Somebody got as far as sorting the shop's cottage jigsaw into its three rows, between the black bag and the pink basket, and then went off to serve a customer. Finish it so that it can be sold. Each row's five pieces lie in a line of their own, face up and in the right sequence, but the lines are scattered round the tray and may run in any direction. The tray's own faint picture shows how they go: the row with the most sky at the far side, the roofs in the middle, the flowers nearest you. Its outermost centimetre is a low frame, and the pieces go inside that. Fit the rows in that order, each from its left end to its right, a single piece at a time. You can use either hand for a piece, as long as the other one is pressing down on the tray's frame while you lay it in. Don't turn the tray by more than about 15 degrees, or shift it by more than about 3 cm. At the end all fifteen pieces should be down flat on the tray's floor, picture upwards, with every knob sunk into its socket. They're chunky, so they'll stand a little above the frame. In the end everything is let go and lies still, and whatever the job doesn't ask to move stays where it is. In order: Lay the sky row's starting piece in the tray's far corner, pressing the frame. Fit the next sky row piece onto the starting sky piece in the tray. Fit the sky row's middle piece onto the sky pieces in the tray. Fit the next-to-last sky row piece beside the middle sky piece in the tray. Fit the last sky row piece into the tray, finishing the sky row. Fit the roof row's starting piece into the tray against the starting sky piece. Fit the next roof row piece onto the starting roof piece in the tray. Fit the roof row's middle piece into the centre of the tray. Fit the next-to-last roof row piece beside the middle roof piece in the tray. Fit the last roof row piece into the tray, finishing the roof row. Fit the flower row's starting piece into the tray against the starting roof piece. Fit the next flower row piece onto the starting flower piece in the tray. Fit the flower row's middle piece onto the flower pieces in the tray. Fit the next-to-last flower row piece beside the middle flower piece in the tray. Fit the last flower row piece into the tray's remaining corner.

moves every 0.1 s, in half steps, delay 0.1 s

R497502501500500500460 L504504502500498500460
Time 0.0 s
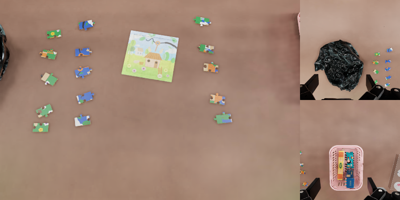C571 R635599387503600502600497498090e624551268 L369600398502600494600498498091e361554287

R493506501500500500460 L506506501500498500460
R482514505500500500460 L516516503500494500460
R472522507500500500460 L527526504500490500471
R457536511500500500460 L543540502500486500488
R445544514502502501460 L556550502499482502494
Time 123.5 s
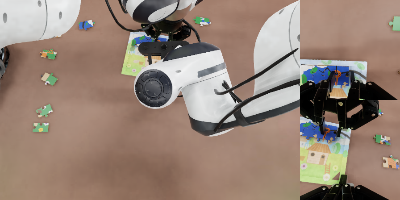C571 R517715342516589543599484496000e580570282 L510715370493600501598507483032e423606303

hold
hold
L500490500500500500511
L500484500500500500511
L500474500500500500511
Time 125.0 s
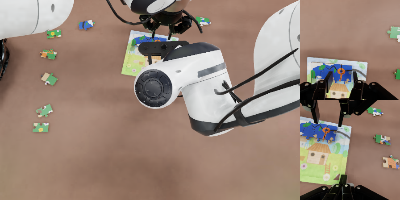C571 R517715342516589543599484496000e580570282 L508707372493600503599508490043e421602302

L454488499495460497500
L447490500495454497500
L444492503495448496500
L437494502494442495500
L433494502494438495500
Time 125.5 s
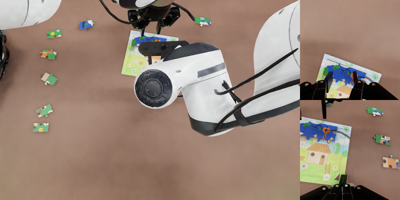C571 R517715342516589543599484496000e580570282 L500706374491600501598508518043e419596302

L428494504494432495500
L426496503496428494500
L423496504496426494500
L422496502496424494500
L422496502494422493500
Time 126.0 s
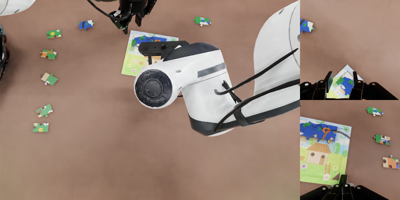C571 R517715342516589543599484496000e580570282 L485707378493600499580507560043e414589302

L424496502496422494500
L426498503496424494500
L428500502496424494500
L434502500496428494500
L438502500496430494500
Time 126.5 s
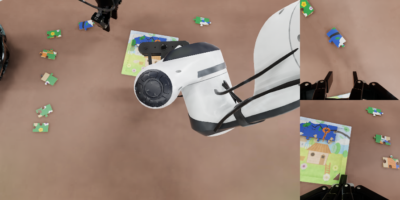C571 R517715342516589543599484496000e580570282 L470708382495600496540505591043e409583301

L445502501496436494500
L449502501497440492500
L456504500497446492500
L461506499496450494500
L469506497498458495500
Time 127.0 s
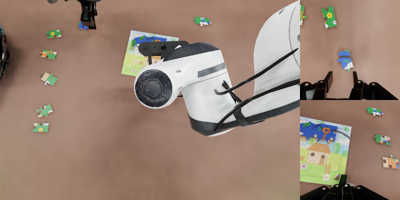C571 R517715342516589543599484496000e580570282 L457710385498600495500505600043e406580301

L475506497498464495500
L485508495498472495500
L492508494496476494500
L498506495496484494500
L503504495498488495500
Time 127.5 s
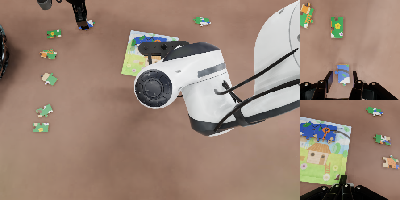C571 R517715342516589543599484496000e580570282 L451712386499600495479504598043e405579301

L506502496498494495500
L509500495498496495500
L511500494498498495500
L511498494498498495500
L511498494498500495500
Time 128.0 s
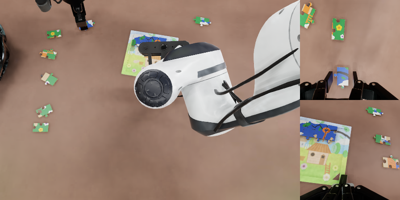C571 R517715342516589543599484496000e580570282 L450713386499600495475504597043e405579301

L511498494498500495500
L511498494498500495500
L511498494498500495500
L511498494496500494500
L512498492496500494500
L511498494498502495500
L510498493
L509498495
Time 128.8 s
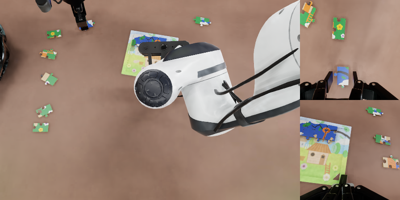C571 R517715342516589543599484496000e580570282 L450713386500600495474504597043e405579301

L510504493
L510510493
L511510494
L511512494
L513514495
L515514496
L515514496
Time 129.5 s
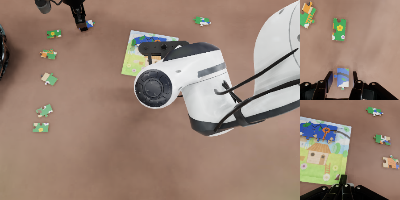C571 R517715342516589543599484496000e580570282 L450714385500600496474504597043e405579301

L514514498
L514514498
L514514498
L513512500
L515512500
L515510500
L515510500
L515510500
L515510500
L515510500
L513510501
L509508504
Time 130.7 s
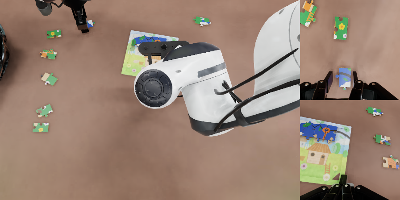C571 R517715342516589543599484496000e580570282 L451715384501600495475505597043e405579301

L506504507
L504502506
L504498506
L503498503
L503498503
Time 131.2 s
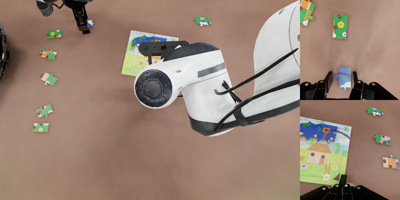C571 R517715342516589543599484496000e580570282 L451716385502600495476505597043e406580302

L503498503
L503498503
L503498503
hold
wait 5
L499500497498498499480
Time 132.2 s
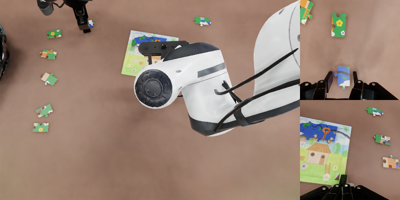C571 R517715342516589543599484496000e580570282 L452716385502600495476505597043e406580302

L499498497498498499480
L499498497500500500481
L499500497499500502493
L499500497499500502493
L499498497499500502493
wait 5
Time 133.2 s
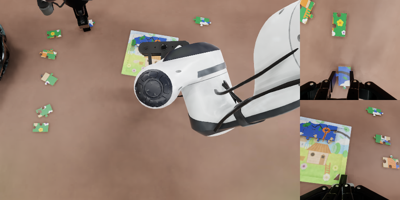C571 R517715342517589543599484496000e580570282 L452716385503600494475506597030e405580302

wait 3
L498496499
L497494501
L497488501
L497482501
L498474499
L499468497502502501490
L503464495502508501490
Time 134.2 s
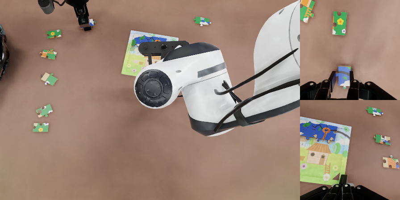C571 R517715342517589543599484496000e580570282 L453714385503600494476506597030e405580302

L504462491501512503490
L512464488501522503490
L519468487501528503490
L529474485501536503490
L534478483503542503490
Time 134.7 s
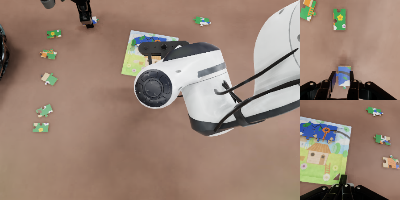C571 R517715342517589543599484496000e580570282 L456710385503600493485507599030e405579301

L543482482503550503490
L548486482503556503490
L556488484503562503490
L561492486503566503490
L568498487504572502490
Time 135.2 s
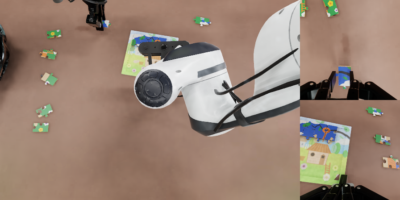C571 R517715342517589543599484496000e580570282 L466707380501600493517507598030e407579300

L574502488504574502490
L578506488504578502490
L580506488505580504490
L582506489505582504490
L584506490505582503490
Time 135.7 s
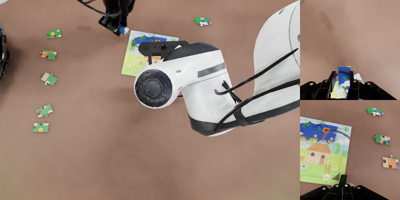C571 R517715342517589543599484496000e580570282 L481706375499600493561506579030e410584301

L584506490505580503490
L583506492505578503490
L580508493504576502490
L578510494504574502490
L572512496505568503490
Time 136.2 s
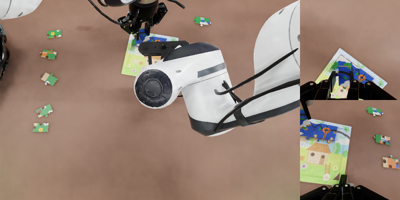C571 R517715342517589543599484496000e580570282 L496706371497600495592505539030e416591302

L569514499505564503490
L564514499505558503490
L559516501505554503490
L552518502504546502490
L545518503504540502490
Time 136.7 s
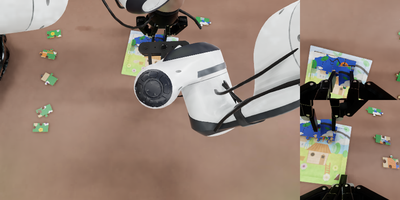C571 R517715342517589543599484496000e580570282 L508708368495600497600505502030e420600302

L537518506504532500490
L530518507506526501490
L521516507506520501490
L515514507505516503490
L510508507504510502490
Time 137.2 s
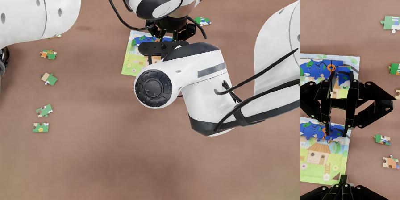C571 R517715342517589543599484496000e580570282 L513711367495600498599504485030e423607302

L508504506504508502490
L506500507504506502490
L506500507504504502490
L504500506505504503490
L505500504505504503490
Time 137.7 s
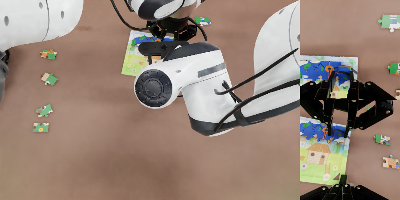C571 R517715342517589543599484496000e580570282 L514712367495600498599504483030e424608303

L505500504504504502490
L505500504504504502490
L504502506504504502490
L505502504504504500490
L505502504504504500490
L505502504504504500490
L505502504504504500490
L504504506504504500490
L504506506
L506508507
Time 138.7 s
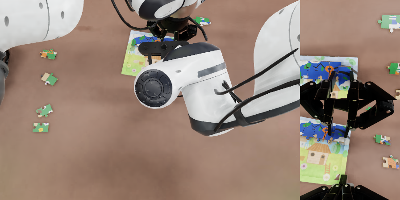C571 R517715342517589543599484496000e580570282 L514712367495600498598505483030e424609303

L506508507
L506508507
L507506508
L507504508
L507504508
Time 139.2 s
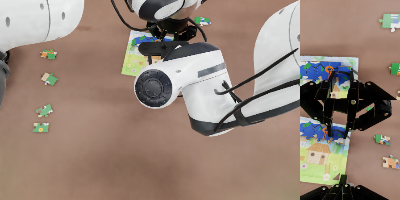C571 R517715342517589543599484496000e580570282 L514713367494600498598505483030e424609303

L507504508
L507504508
L507504508
L507502508
L508502506
L505502504
L503500503
L503500503
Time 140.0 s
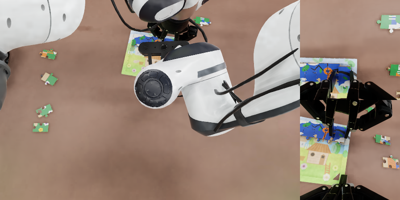C571 R517715342517589543599484496000e580570282 L514713368495600499598505482030e424610303

L503500503
L503500503
hold
L503502503
L503502503
L503504503
L503504503
L501502503
L501502503
